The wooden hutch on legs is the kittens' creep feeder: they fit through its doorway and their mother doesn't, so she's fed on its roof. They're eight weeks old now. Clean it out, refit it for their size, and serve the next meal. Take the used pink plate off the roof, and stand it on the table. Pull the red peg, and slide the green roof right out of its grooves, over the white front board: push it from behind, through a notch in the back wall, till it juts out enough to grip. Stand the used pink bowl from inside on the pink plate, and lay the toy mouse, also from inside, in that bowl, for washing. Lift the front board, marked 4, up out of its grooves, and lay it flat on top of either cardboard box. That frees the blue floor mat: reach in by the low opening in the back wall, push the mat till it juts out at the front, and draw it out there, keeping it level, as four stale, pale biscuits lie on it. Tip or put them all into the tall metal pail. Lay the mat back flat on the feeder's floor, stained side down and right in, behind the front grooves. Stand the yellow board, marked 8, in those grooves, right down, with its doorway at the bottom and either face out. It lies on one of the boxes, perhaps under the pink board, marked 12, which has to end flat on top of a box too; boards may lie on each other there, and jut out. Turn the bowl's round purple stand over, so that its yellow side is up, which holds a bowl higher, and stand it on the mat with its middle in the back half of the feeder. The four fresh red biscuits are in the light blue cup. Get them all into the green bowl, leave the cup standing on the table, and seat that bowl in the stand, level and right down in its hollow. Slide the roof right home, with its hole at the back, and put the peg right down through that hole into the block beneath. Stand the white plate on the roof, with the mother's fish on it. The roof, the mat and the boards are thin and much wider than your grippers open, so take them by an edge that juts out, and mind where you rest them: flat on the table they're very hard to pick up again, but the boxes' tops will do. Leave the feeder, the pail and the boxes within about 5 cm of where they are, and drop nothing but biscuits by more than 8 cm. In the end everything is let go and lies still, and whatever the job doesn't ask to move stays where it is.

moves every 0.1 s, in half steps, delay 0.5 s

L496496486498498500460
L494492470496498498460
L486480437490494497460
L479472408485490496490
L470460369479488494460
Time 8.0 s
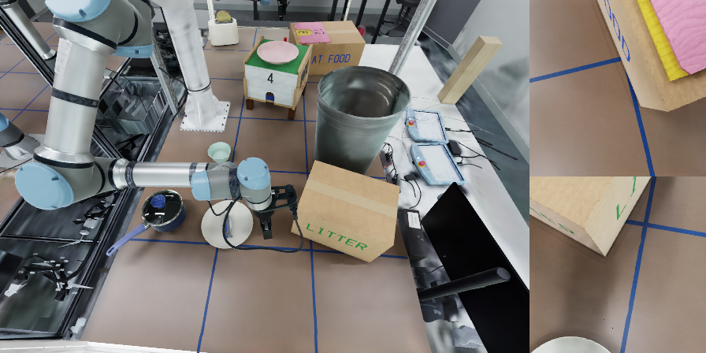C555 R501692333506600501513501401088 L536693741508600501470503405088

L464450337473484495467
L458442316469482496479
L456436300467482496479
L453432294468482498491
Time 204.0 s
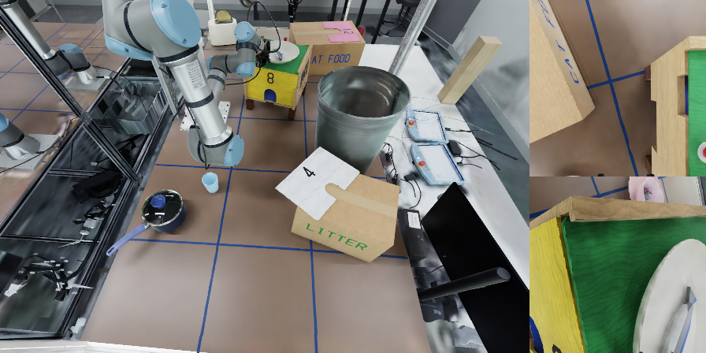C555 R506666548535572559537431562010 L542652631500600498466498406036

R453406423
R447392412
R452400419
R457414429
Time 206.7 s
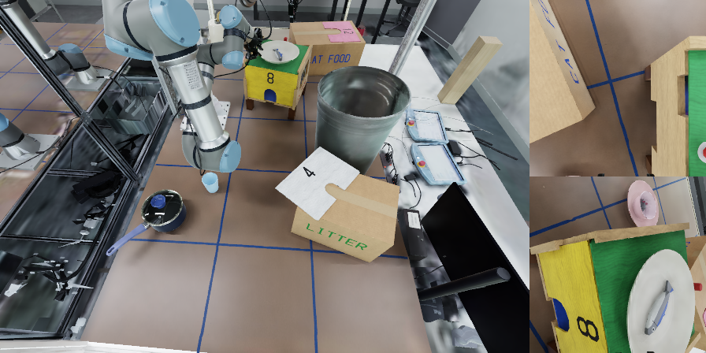C555 R496646532535572559537431562023 L542652631500600498466498406036

done
